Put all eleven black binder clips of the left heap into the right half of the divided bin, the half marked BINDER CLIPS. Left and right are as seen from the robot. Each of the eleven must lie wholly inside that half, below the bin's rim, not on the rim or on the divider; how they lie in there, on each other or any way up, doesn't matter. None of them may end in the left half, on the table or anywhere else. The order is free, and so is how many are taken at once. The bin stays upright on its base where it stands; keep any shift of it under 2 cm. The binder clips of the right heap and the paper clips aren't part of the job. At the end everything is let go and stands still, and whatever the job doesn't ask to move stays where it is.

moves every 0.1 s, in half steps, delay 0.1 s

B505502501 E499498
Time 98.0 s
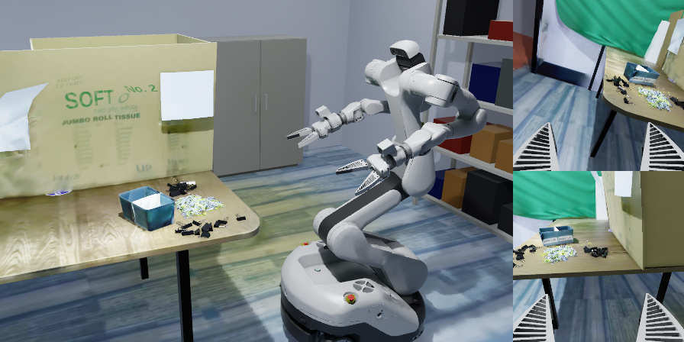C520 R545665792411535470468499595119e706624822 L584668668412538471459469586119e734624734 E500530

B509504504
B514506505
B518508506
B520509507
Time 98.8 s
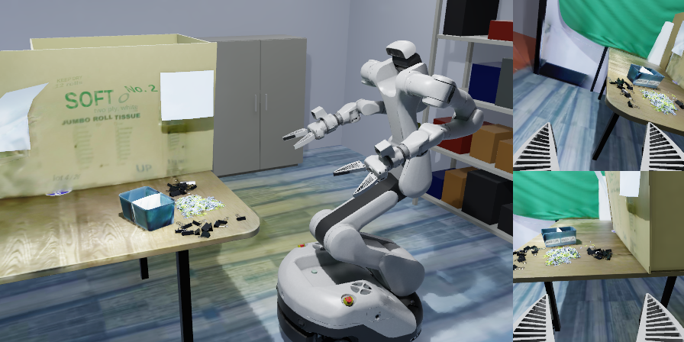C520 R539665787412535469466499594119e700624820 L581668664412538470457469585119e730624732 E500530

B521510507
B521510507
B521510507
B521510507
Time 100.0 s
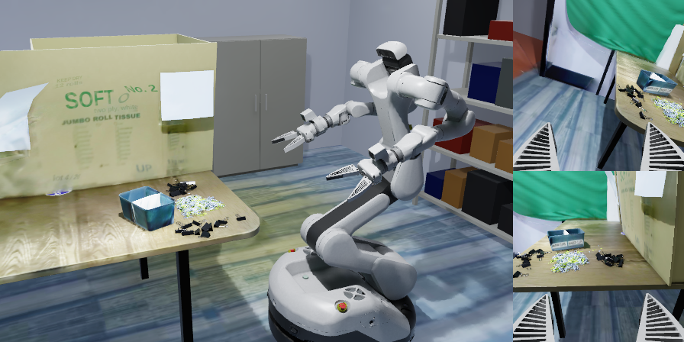C520 R526665774413535465462499593119e685624814 L573668652414537466454469583119e719624727 E500530

B521510507
B521509507
B521509507
B521509507
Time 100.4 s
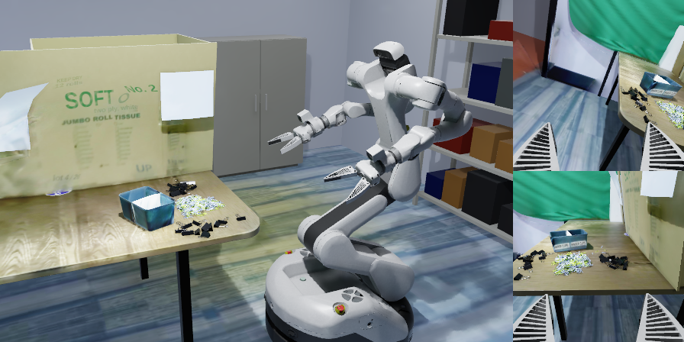C520 R522665769414535464461499592119e681624811 L571668648414537465452469582119e715624725 E500530

B521509507
B521510507
B521510507
B521510507
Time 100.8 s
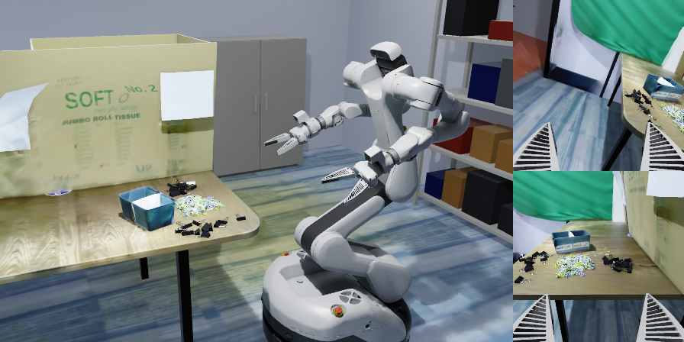C520 R518665764414535462460499591119e676624809 L569668644415537463451469582119e712624723 E500530

B521510507
B521509507
B521509507
B521509507
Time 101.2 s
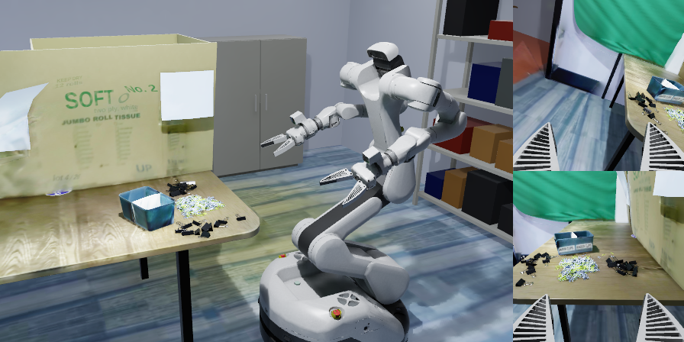C520 R514665760415535461458499591119e671624807 L566668640415537462450469581119e708624721 E500530

B521509507
B521509507
B521510507
B521510507
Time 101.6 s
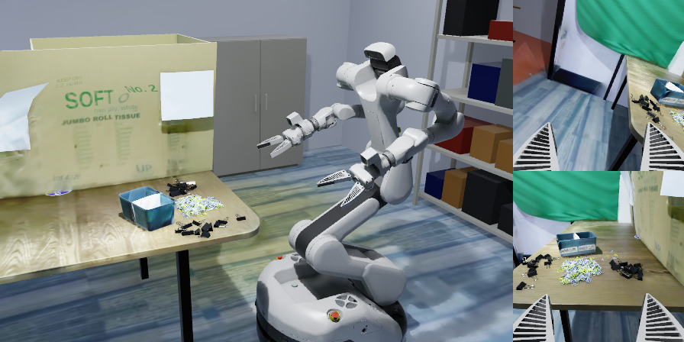C520 R510665755415535460457499590119e666624804 L564668636416537461449469580119e705624719 E500530

B521510507
B521509507
B522509507
B522509507
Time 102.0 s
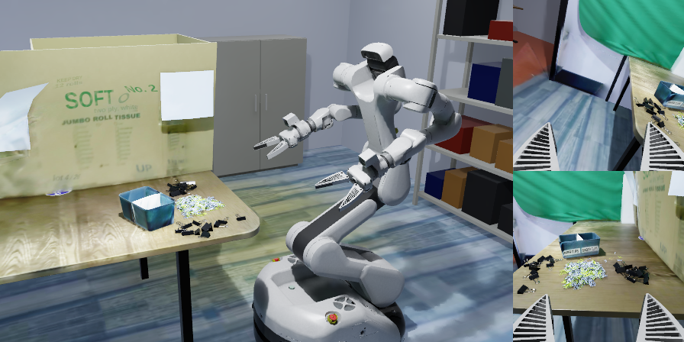C520 R506665750416535459456499590119e662624801 L562668632416537460448469580119e702624717 E500530

B522509507
B521509507
B521509507
B521510507
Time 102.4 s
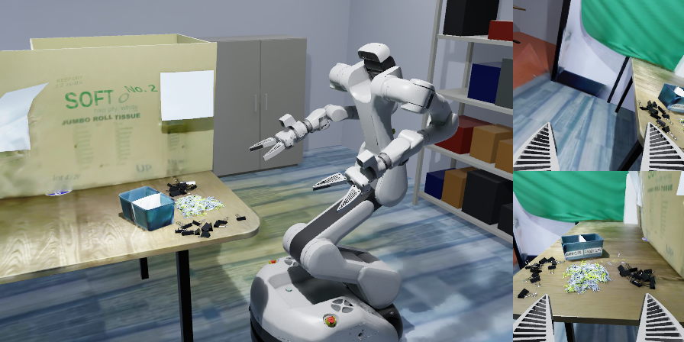C520 R502665745416535458454499589119e657624799 L559668628417537459447469579119e698624715 E500530

B521510507
B521510507
B521509507
B521509507
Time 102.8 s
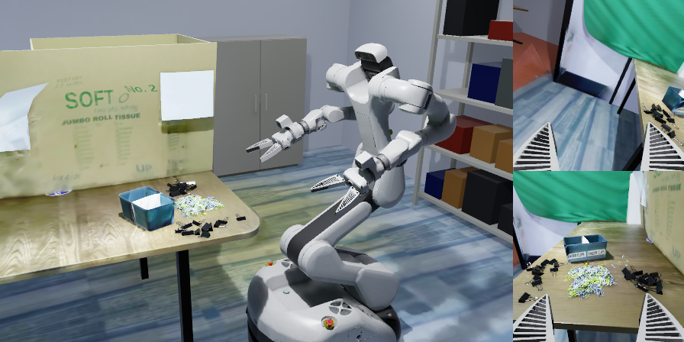C520 R498665740417535456453499588119e653624796 L557668624418537457446469578119e695624713 E500530

B521509507
B521509507
B521509507
B521509506
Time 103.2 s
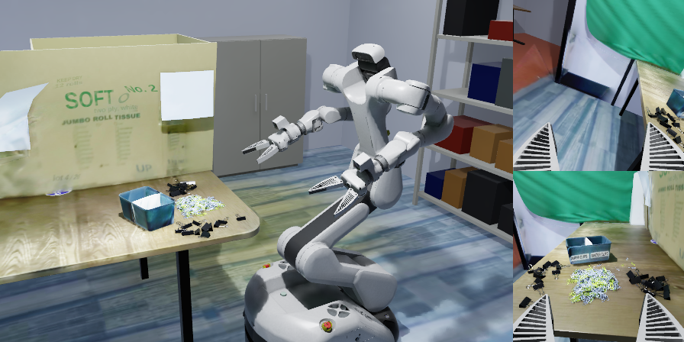C520 R495665735418535455452499588119e648624793 L555668620418537456444469577119e691624711 E500530

B521509507
B522509507
B522509507
B522510507
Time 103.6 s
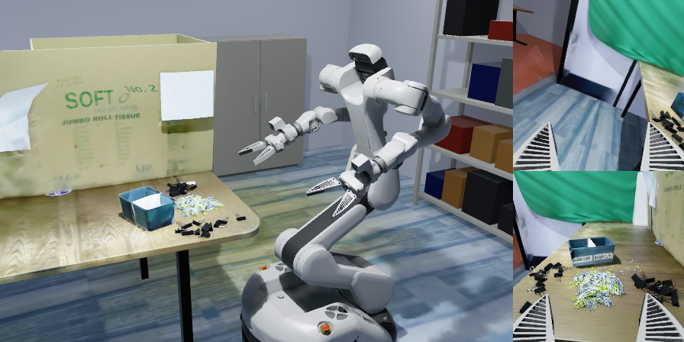C520 R491665731418535454451499587119e644624791 L553668616419537455443469576119e688624709 E500530

B521510507
B521510507
B521509507
B521509507
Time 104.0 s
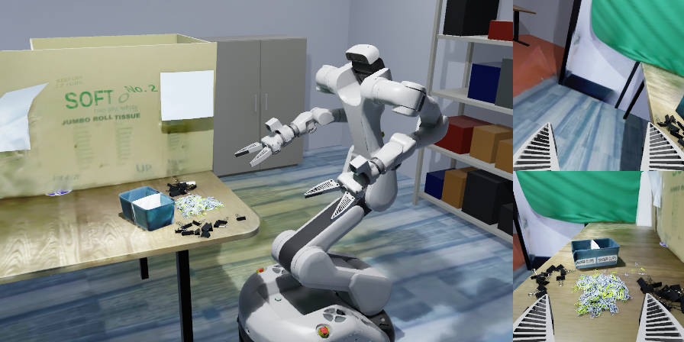C520 R487665725419535453449499586119e639624788 L551668612420537454442469576119e685624706 E500530

B521509507
B521509507
B521509507
B521509507
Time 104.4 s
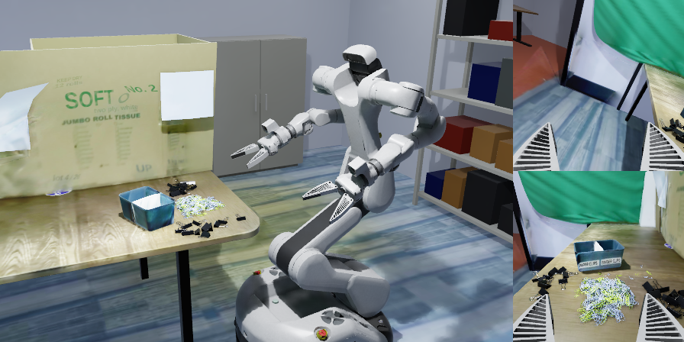C520 R484665720420535452448499586119e635624785 L549668608420537453441469575119e682624704 E500530

B522509507
B522509507
B522509507
B522509507
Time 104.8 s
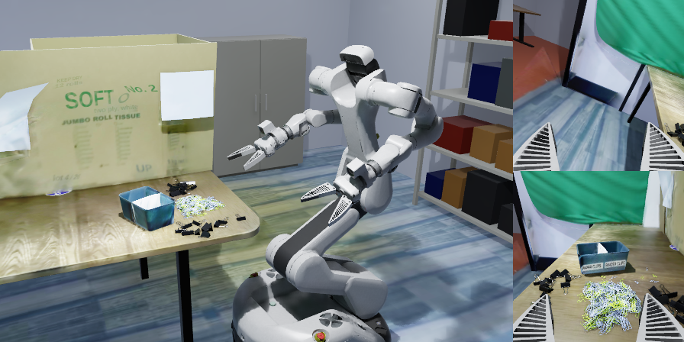C520 R480665715420535451447499585119e630624782 L547668603421537452440469574119e678624702 E500530

B521509507
B521509507
B521509507
B521509507
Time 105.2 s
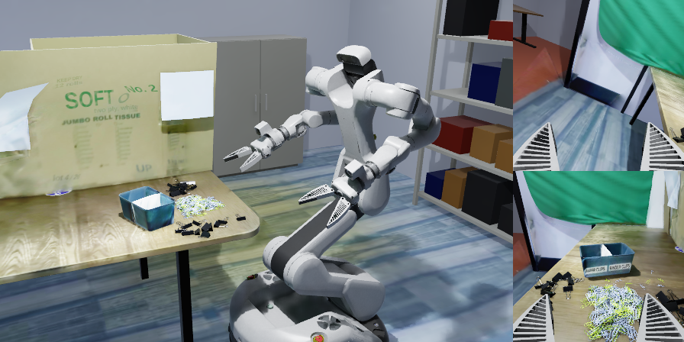C520 R477665710421535450446499584119e626624779 L546668599422537451439469573119e675624700 E500530

B521509507
B521509507
B521509506
B521509506
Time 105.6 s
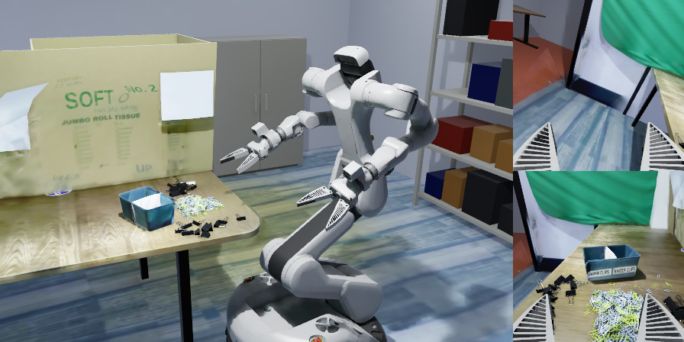C520 R474665705422535448445499583119e622624775 L544668595422537449438469572119e672624697 E500530

B521509507
B522509507
B522509507
B522509507
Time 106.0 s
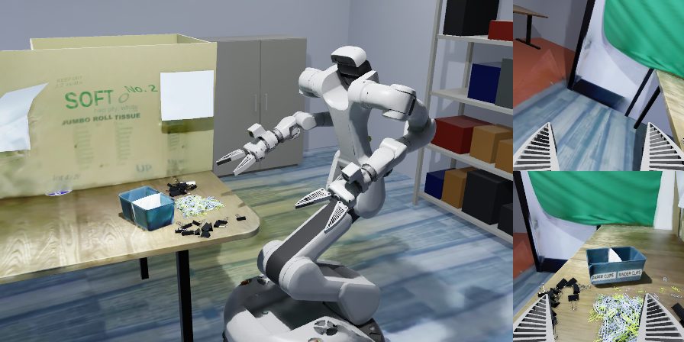C520 R471665699423535447443499582119e618624772 L542668591423537448437469571119e669624695 E500530

B522509507
B521509507
B521509507
B521509507
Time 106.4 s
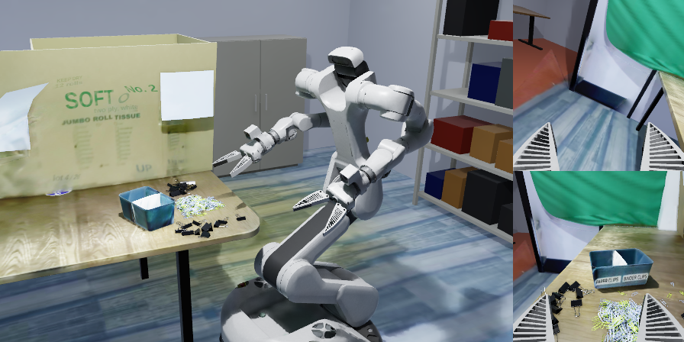C520 R467665694423535446442499582119e613624769 L541668586424537447436469570119e666624692 E500530

B521509507
B521509507
B521509507
B521509507
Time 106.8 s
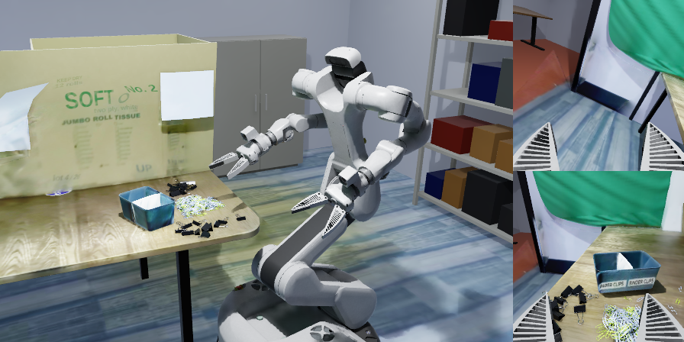C520 R464665689424535445441499581119e609624766 L539668582424537446435469570119e663624689 E500530

B522509507
B522509507
B522509507
B522509507
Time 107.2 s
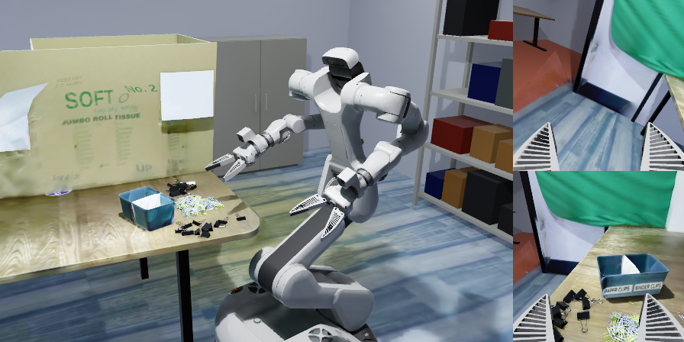C520 R461665683425535444440499580119e605624762 L538668578425537445434469569119e660624687 E500530

B521509507
B521509507
B521509507
B517507505
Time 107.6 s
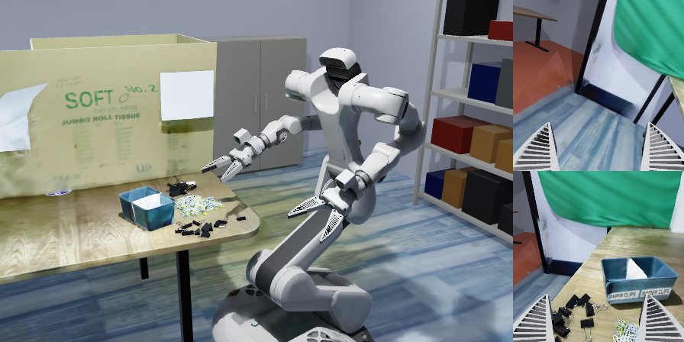C520 R458665678426535443439499579119e601624759 L536668573426537444433469568119e657624684 E500530

B512505503
B508503501
B505502501
hold
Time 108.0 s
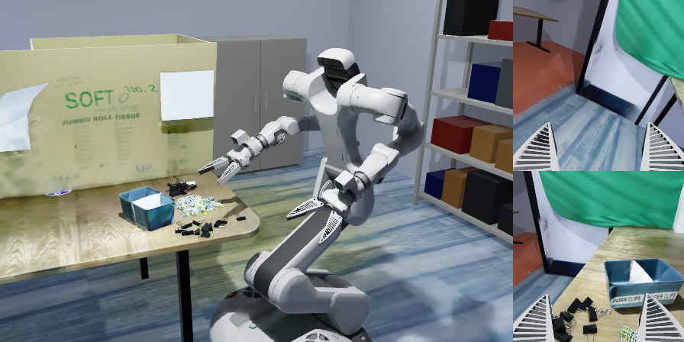C520 R457665675426535443438499579119e598625757 L535668570426537444433469567119e655624682 E500530

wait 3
R495502494510490497500
R490502490520482497500
R488494479525474496490
R489492477526470495490
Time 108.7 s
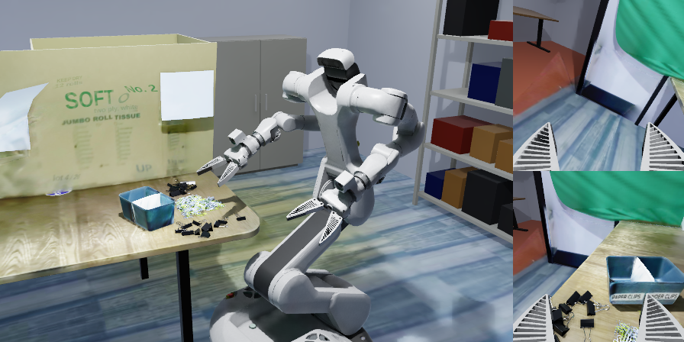C520 R455666675432543441432493573116e590632759 L535668570426537444433469567119e655624682 E500530

R489488474528468496489
R489486474530466497495
R488486476530466497491
R485486479530468497494
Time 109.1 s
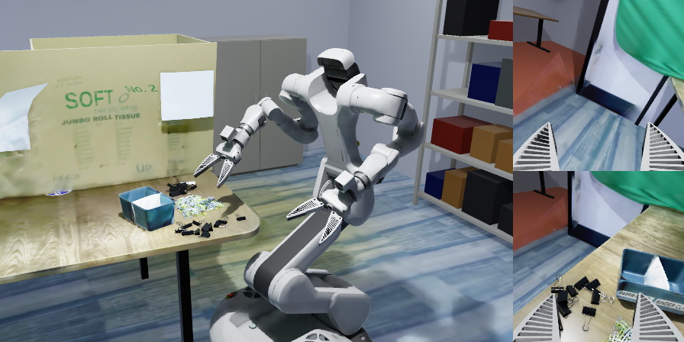C520 R455667672448559438417483554101e558650765 L535668570426537444433469567119e655624682 E500530

R485490484532468497491e241390605
R484496491538468496494e245332600
R488496493545464493491e246304571
R484488491549458494494e254282540
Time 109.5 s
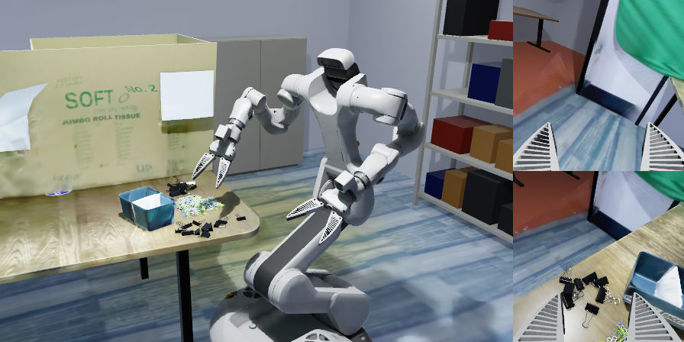C520 R454668669461569439409480536088e524642775 L535668570426537444433469567119e655624682 E500530

R482480487551456495491e283278504
R482480484550456497495e325292470
R485484484544458498491e370324446
R488490486538462499494
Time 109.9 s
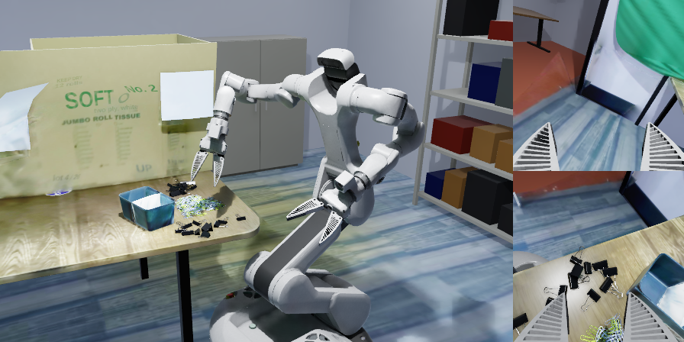C520 R453667667479586453402479505076e492612777 L535668570426537444433469567119e655624682 E500530

R488496489534468498491
R474470478534464501495e395480410
R467456471537454500491e382464387
R470448470536462502494e389432395
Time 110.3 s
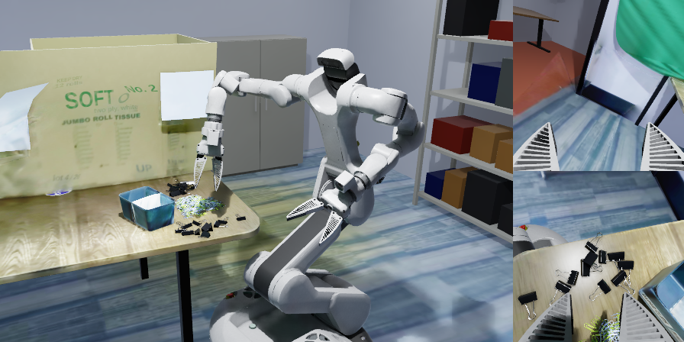C520 R455673667489593464402484489064e481604770 L535668570426537443433469567119e655624682 E500530

R475442467544454501500e379404368
R481436466553444502495e373382346
R485430469562436501495e370356326
R488426476566434504492e376334318
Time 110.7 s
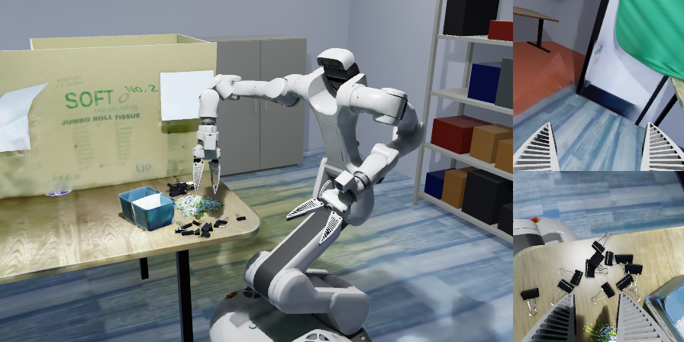C520 R455676664498595469403491479055e474606762 L535668570426537443433469567119e655624682 E500530

R487424488573430509500e387310314
R472424507568438516500e406310341
R454426528561448522500e426316371
R438428544553462526500e449332405
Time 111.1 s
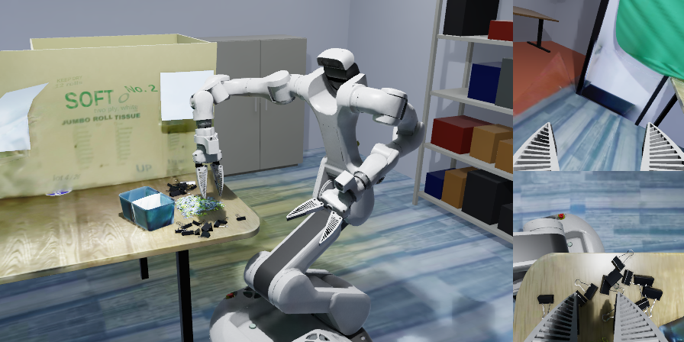C520 R462675656511597479408501460049e464602749 L535668570426537443433469567119e655623682 E500530

R430434548541474528500e468360436
R433440533527486525500e483398462
R452448501508494516500e495444484
R480476493498498506500
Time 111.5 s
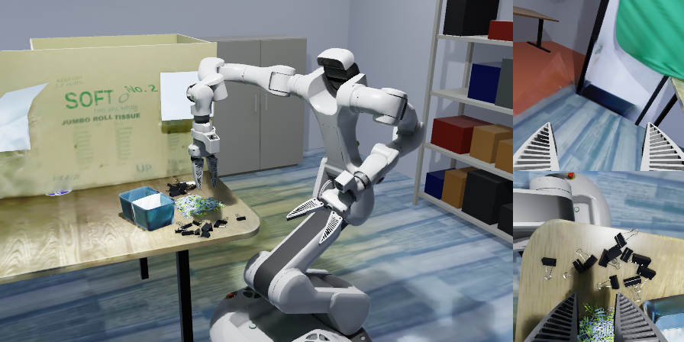C520 R456668662502600501415502448049e458585738 L535668570426537443433469567119e655623682 E500530

R494494498
R496496499
R495496496
R495496496
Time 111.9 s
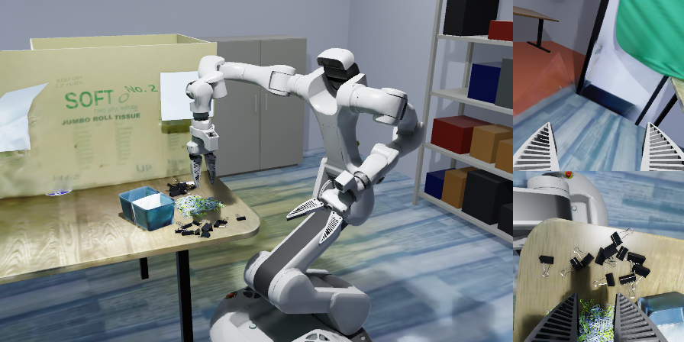C520 R454667662501600501415501447049e458584738 L535668570426537443433469567119e655623682 E500530

R497498498
R497498498
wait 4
R512510504
R527522507500502500500
R565552523498510496500
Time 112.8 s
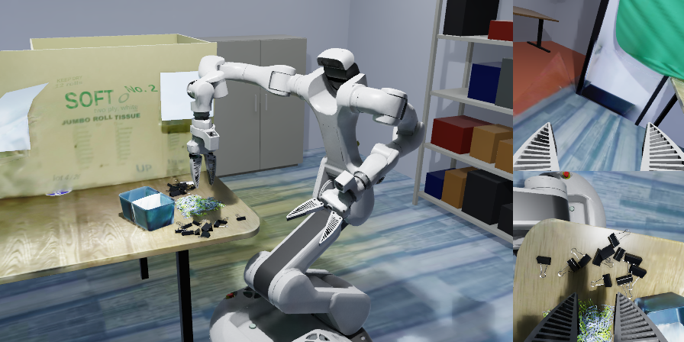C520 R454667661499600499415499447049e459584739 L535668570426537443433469567119e655623682 E500530

R597576537496514492500
R607584544493516492500
R610584539489518494500
R612584543492518494500
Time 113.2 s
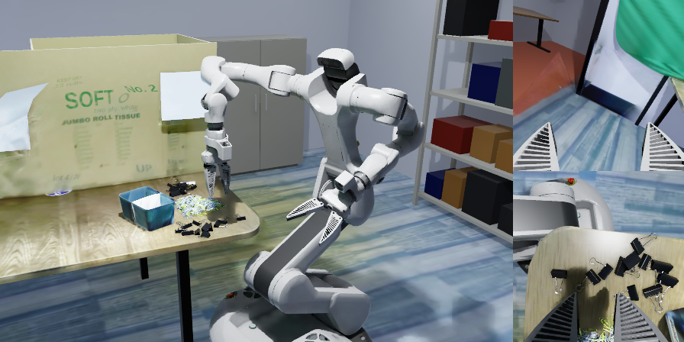C520 R468679664502600495412499453049e460585742 L535668570426537443433469567119e655623682 E500530

R614584547495516494500e515532534
R592568543499512494500
R569544528499508494500
R537522517e504496508
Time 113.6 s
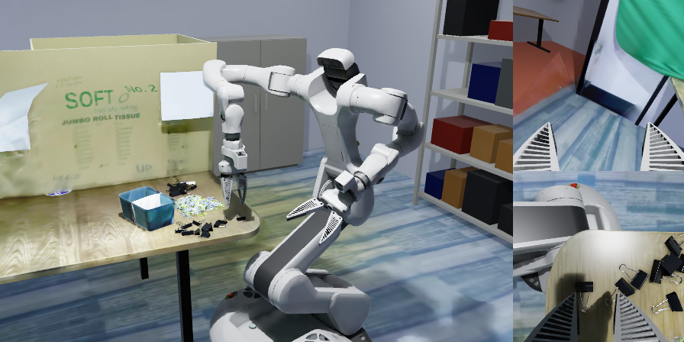C520 R483690670503599490408499460049e462589746 L535668570426537443433469567119e655623682 E500530

R517508510e502486504
R501494496
hold
R506502502
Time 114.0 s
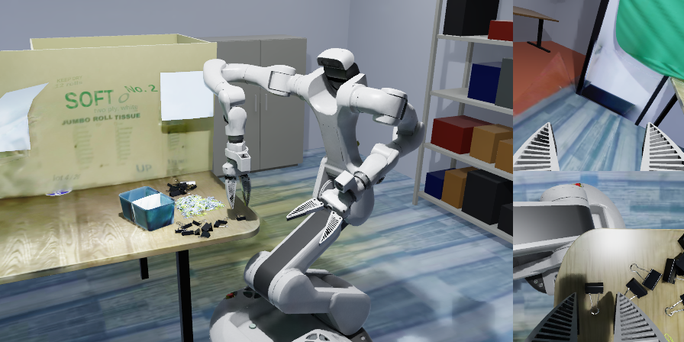C520 R486692671504599490408500461049e462588747 L535668570426537443433469567119e655623682 E500530

R506502505
R505500504
R503500502
hold
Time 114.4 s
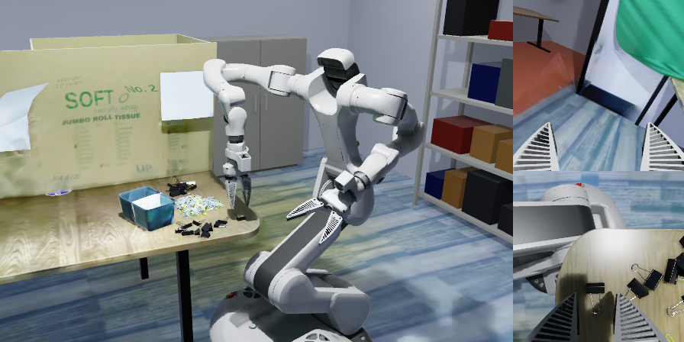C520 R486692671504599491408500461049e462589747 L535668570426537443433469567119e655623682 E500530

hold
R504514501500498500500
R506528499
R502542497
R501546496499496502500e496502489
R501542496e496494489
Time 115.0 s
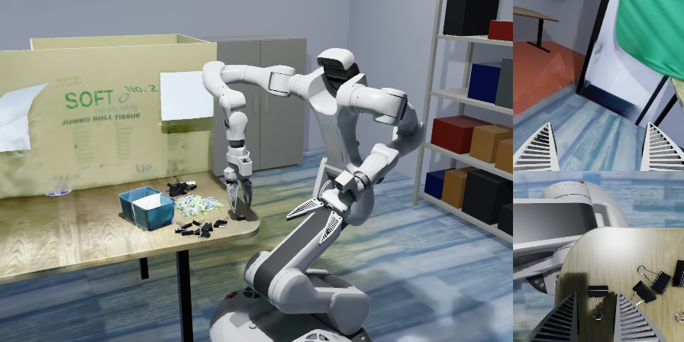C520 R488698672505599492408502460049e462590747 L535668570426537443433469567119e655623682 E500530

R492524484
R490516487
R494514495
R495508496500500500465e498490493
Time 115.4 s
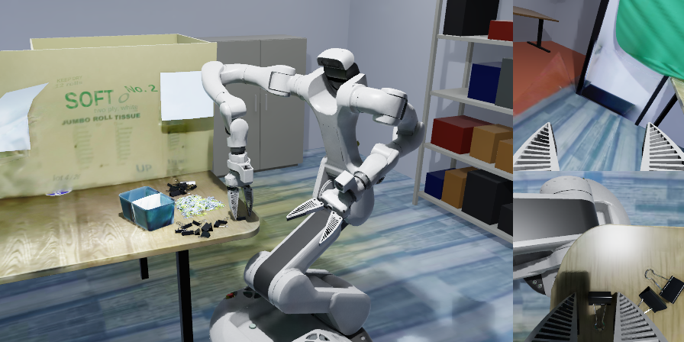C520 R488703671505599491409501459049e461590745 L535668570426537443433469567119e655623682 E500530

R495504496500500500465e496488492
R490496490498500503482
R494498495498500503484
R497500498499500502484
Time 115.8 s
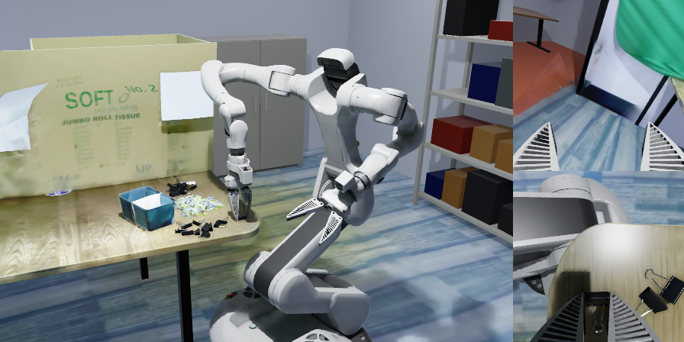C520 R488704671505599491409501459030e461589745 L535668570426537443433469567119e655623682 E500530

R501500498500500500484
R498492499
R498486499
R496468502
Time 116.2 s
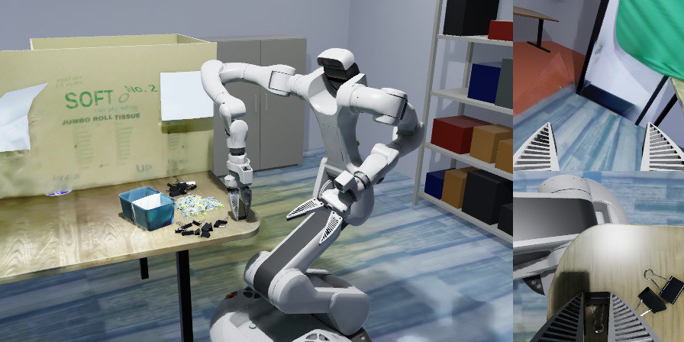C520 R487703670505599491409501459029e461588745 L535668570426537443433469567119e655623682 E500530

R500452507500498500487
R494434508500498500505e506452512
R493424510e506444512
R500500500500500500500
